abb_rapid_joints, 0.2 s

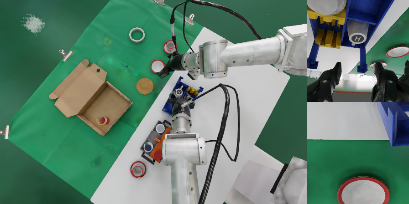R joints 57 29 -154 66 29 -47 -45, 542 -219 75, 50 -1 -86, 1 100 0, 107. L joints -50 -19 152 -84 -50 48 112, 375 -126 134, 22 -60 -77, 94 35 0, 54. Camera 402 84 886, 8 -13 -99, -83 -55 0
T_ROB_R: MoveAbsJ [56.7,28.9,-153.7,66.2,28.6,-46.9,-45.4], vmax, fine, tool0;
T_ROB_R: g_MoveTo 107.4;
T_ROB_L: MoveAbsJ [-49.6,-19.2,152.3,-84.3,-50.4,48.0,111.8], vmax, fine, tool0;
T_ROB_L: g_MoveTo 54.0;

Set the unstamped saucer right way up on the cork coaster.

T_ROB_R: MoveAbsJ [57.3,25.3,-153.9,57.8,29.6,-42.9,-47.8], vmax, fine, tool0;
T_ROB_R: g_MoveTo 107.5;
T_ROB_L: g_MoveTo 56.0;
